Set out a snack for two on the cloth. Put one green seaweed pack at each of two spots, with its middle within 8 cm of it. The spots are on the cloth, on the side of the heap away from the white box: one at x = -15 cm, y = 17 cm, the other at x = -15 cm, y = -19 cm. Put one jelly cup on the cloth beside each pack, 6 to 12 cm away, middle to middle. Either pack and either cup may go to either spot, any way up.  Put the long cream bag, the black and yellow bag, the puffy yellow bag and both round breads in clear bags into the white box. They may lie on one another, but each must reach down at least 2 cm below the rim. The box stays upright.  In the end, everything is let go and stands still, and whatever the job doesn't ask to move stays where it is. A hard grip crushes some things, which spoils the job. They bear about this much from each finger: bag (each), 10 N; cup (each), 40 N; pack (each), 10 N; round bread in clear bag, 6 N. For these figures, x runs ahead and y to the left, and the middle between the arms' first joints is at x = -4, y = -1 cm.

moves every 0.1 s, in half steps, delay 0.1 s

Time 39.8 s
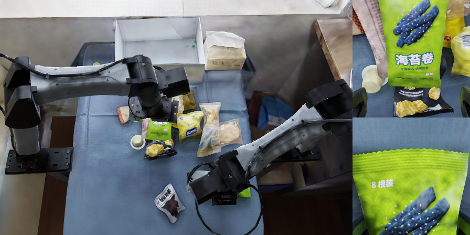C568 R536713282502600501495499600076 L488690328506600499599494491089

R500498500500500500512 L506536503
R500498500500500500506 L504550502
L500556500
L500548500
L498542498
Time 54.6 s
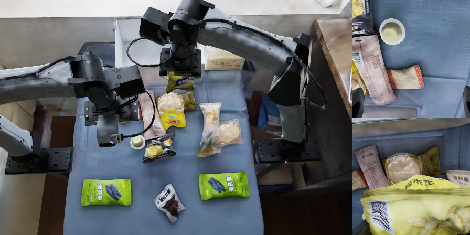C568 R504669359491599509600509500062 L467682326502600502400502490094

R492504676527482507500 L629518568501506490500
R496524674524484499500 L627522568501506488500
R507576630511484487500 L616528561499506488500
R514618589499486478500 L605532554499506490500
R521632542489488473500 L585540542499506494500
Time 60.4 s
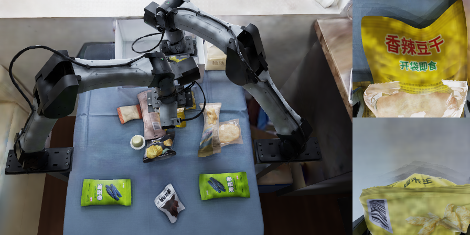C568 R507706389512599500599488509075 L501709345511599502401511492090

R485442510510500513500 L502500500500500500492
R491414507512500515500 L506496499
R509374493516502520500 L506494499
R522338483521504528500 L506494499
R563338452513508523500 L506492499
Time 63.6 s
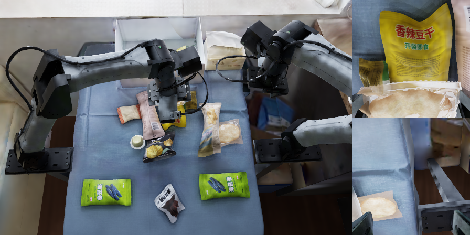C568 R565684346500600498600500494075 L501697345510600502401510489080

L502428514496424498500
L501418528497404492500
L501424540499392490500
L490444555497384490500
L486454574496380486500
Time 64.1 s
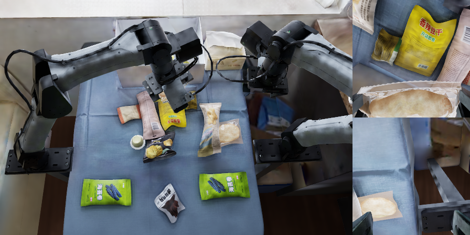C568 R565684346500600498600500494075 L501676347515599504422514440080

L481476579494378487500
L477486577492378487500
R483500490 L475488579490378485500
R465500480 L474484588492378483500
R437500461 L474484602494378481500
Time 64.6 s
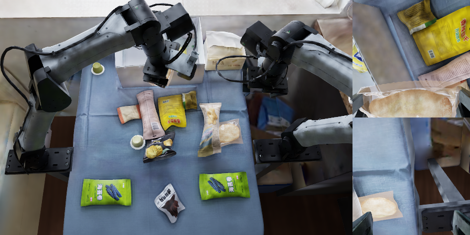C568 R564684345500600499600500495075 L497673359518598509476513404080

R416500449 L471492612494378481500
R396500440500508498500 L472508610492380481500
R382494437500512500500 L474524606488380483500
R382498441502516502500 L476544591484380486500
R391504444502518502500 L479552583480380486500
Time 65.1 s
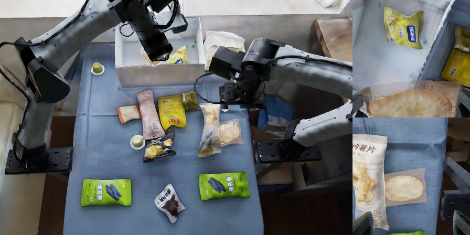C568 R546685333502600498600498501075 L492666378524595520548506413080

R416518455500516502500 L476566587479380488500
R431528464500514502500 L469576596479380490500
R459534479500512500500 L463614579476382499500
R478538486500508498500 L462644557473388507500
R493528491500506496500 L469664526476418515500
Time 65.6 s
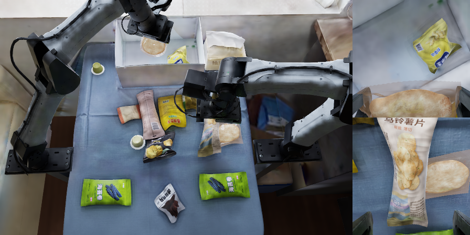C568 R531691327498600499600502495075 L487676392518596522595488472080

R503520490499502494500 L471678507476448521500
R501512490 L468666500482470522500
R499510490 L468646498488482519500
R499508492 L468620498494488517500
R499508492 L468596498496492515500
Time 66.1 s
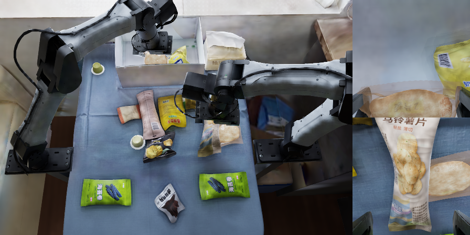C568 R532692326499600499600501494075 L486699392510598515599491492080

R499508494 L472562501497494512500
R500506496 L476538505499494512500
L481528508501496510500
L481528510501496510500
L479526508501496510500
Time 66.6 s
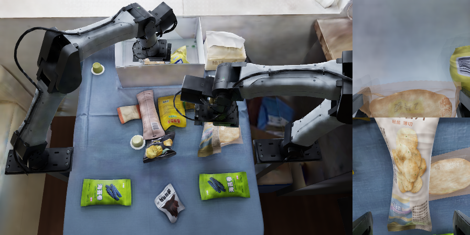C568 R531693325500600499600500494075 L484706390508599513600492494080

L481528508501496510500
L481528508501496510500
L481526508501496508500
L483526506501496508500
L484524504499496508500
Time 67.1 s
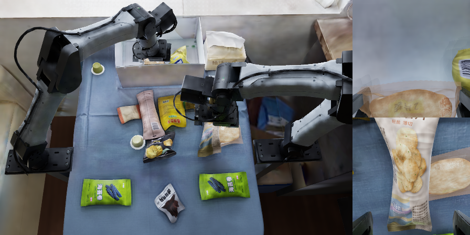C568 R531693325500600499600500494075 L484706391507599514600494494080

L489518505499498506500
L494516503
L496512500
L500506498
hold
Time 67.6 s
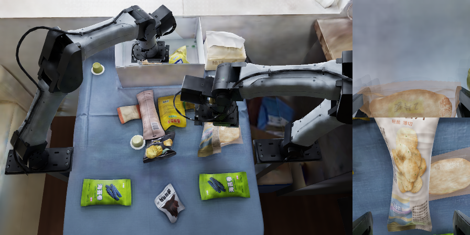C568 R531693325500600499600500494075 L482709392504599514600497495080

hold
hold
R498518500 L502498500500500500513
R496536502500502502500 L502498500500500498513
R500550500 L504498502502500498507
R504552500
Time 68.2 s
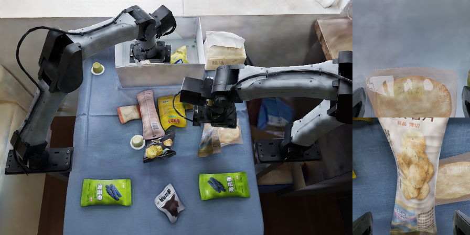C568 R530697325498600500600502494075 L482709392504599514600497495092

R504546500
R504540500
R506530499
R506522499
R504512500
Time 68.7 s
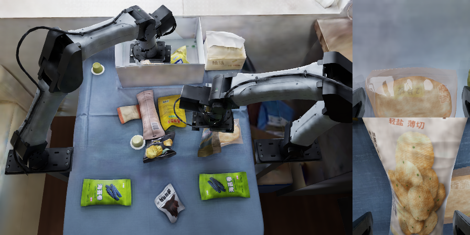C568 R530706325499600499600501494075 L482709392504599514600497495092

R502506500
hold
hold
hold
hold
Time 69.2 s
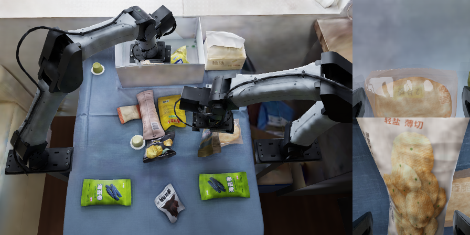C568 R530707325499600499600501494075 L482709392504599514600497495092

hold
L500496500
R500500500500502500495 L509482507504500496500
R500500500500502500495 L518468516507500491500
R500500500500502500495 L518436516507500491500
R500500500500500500495 L518408516507500493500
R500500500500500500495 L503376510507498495500
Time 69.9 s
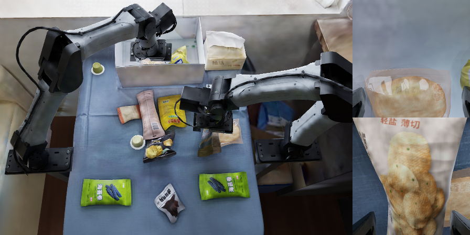C568 R531707325500600499600500493068 L483703393505599515600496495092

R500500500500500500495 L491364505507496495500
R500500500500500500495 L455370497508494499500
R500500500500500500495 L429374496512492499500
R500500500500500500495 L390392489512490501500
R500500500500500500495 L363402480512488501500
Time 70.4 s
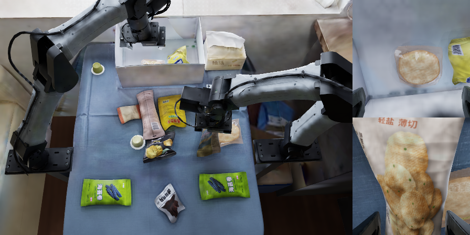C568 R531707325500600499600500493060 L473681390503599516600497499092

R500500500500500500495 L348430473510490501500
R500500500500500500495 L348458473510494503500
R500500500500500500495 L352500473509496505500
R500500500500500500495 L358530476507498507500
R500500500500500500495 L388560487505500507500
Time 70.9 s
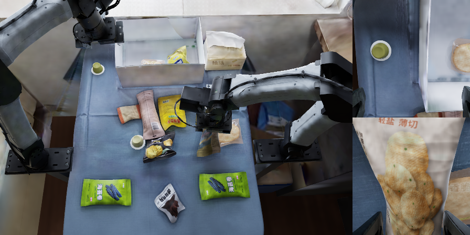C568 R531707325500600499600500493057 L445675384502598522600496509092

R500500500500500500509 L415578496503502508500
L450582500501504508500
L468576502501504508500
L483556506503504506500
L487546506
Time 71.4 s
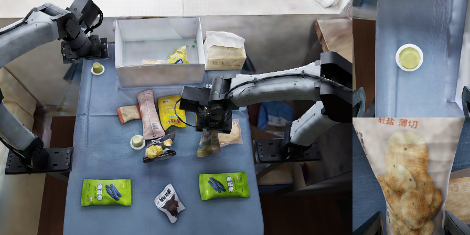C568 R531707325500600499600500493057 L432693384499597525599498512092

R484488504501500506500 L489526505
R469476508501500512500 L488516503
R480452504501500506500 L490510503
R492430501500500500500 L492510503
R498426500 L492510503
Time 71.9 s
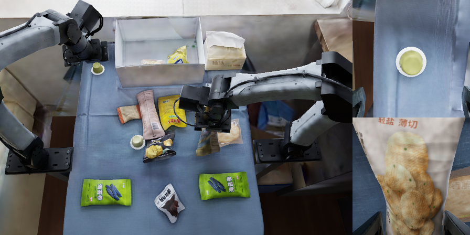C568 R531703325502600499600498493057 L432695384499597525599498511092

R494432501501500508500 L492508503
R490448503503500512500 L494508503
R486458504503500512500 L496506502
R486468504501500510500
R486470504501500510500
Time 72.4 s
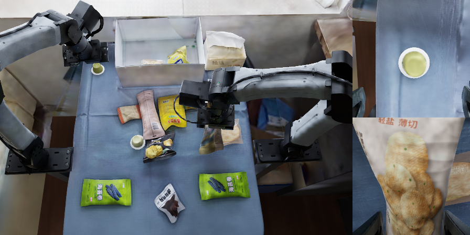C568 R532699325503600499600497493057 L431696384497597525599500510092

R486472504501500510500
R486472504501500510500
R488476503501500508500
R494484501
R498494500
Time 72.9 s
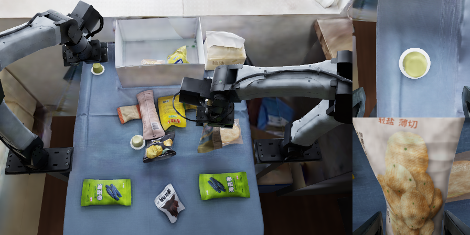C568 R530695325500600499600500493057 L431696384497597525600500510092

hold
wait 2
R498476500502490502500 L500498500500498498495
R496452502504480504500 L500498500500500498495
R480418522509462509500 L502498500500500500495
R469396542512450513500 L502498500500500500495
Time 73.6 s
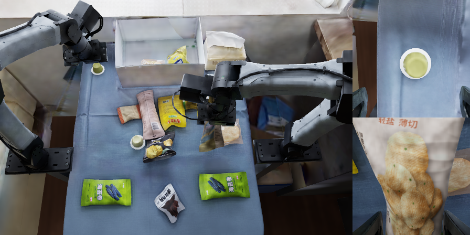C568 R530688325499600500600501499057 L430696384497597525599500510087

R448398576518436512500 L504498500500500498495
R438412606521430510500 L504498500500500498495
R431448621527412503500 L504498500500500500495
R433476620532398496500 L502498500500500500495
R430492627534392494500 L502498500500500500495
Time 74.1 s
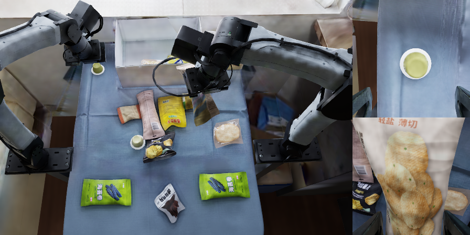C568 R517667344484598509591511540057 L430696384497597525599500510078

R425496637535392492500 L502498500500500500495
R416506647537396492500 L502498500500500500495
R413514649539400491500 L502498500500500500495
R416522645543398489500 L502498500500500500495
R422528640547394487500 L502498500500500500495
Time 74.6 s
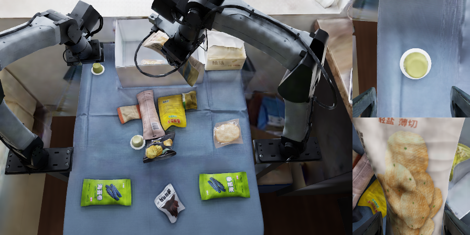C568 R502664369476595518557499582057 L430696384497597525599500510069

R427542633545400485500 L502498500500500498495
R431552631542408483500 L502498502502500498495
R442588622538420483500 L502498502502500498495
R453618612534428482500 L502498500500500500495
R482642575522446481500 L502498500500500500495
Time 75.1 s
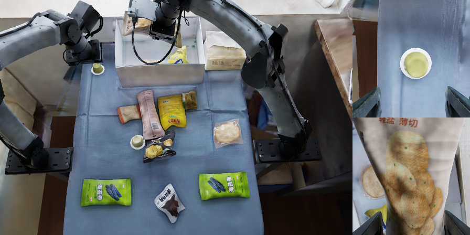C568 R486669397466589531507470595057 L430696384497597524599501510060

R505666540510460481500 L502498502502500498495
R520664514498476482500
R525622503497484488500
R517572506500490498500
R516556502498494498500
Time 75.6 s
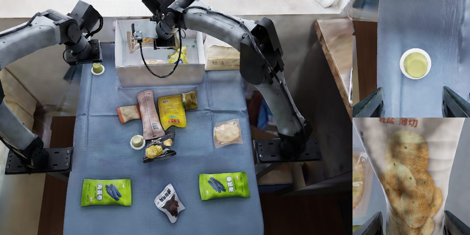C568 R486697405467589531486463592057 L430696385497597525599500510055

R512530501
R506514501
R504508502
R504508502
R504508502
R504508502
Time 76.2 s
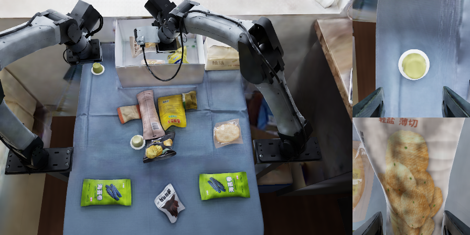C568 R487701405467589531484463591057 L431696385498597525599500510055

R506508499
R506504499
hold
R500496500
R498494500
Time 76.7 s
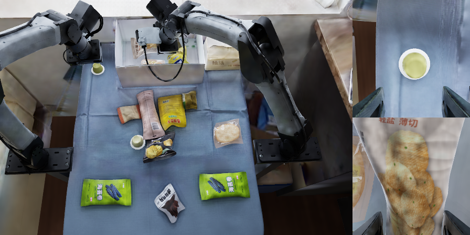C568 R488703405467590529484464592057 L431696385498597525599500510055

R500494500
R500494500
R500494500
hold
hold
hold
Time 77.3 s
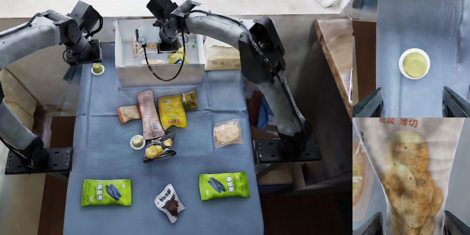C568 R488702405466589529484464592057 L431696384498597525599500510055

hold
R500502500500500500514 L501518506
R500502500500500500513 L501538512
R500502500500500500506 L501554512
L497570510493500505500
L494574505491500507500
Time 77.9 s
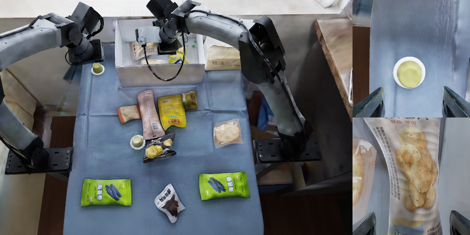C568 R488702406466589530484463592070 L432699387500596529599497510055

L490570501491500507500
L490554501493500505500
L490546501493500505500
L490536499493500505500
L488530497493500505500
